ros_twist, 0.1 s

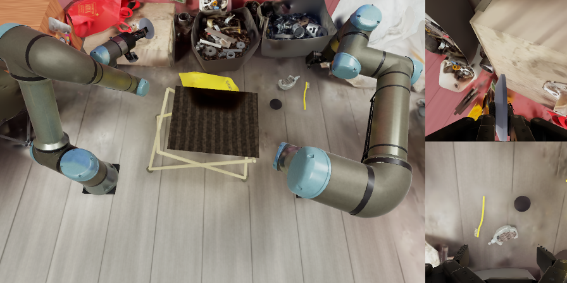R 397 -449 316, 26 0 -97, 1 100 0, 88. L 675 314 223, 86 -40 -32, 21 85 -49, 15. Camera -282 -15 1104, 40 -1 -92, 1 -100 2

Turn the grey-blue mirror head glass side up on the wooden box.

right_twist: {linear: {x: 0.017, y: 0.108, z: -0.158}, angular: {x: -0.01, y: 0.30, z: 0.01}}
right_gripper: {position: 0.088}
left_twist: {linear: {x: 0.082, y: -0.022, z: 0.028}, angular: {x: 1.42, y: -0.51, z: -0.46}}
left_gripper: {position: 0.000}
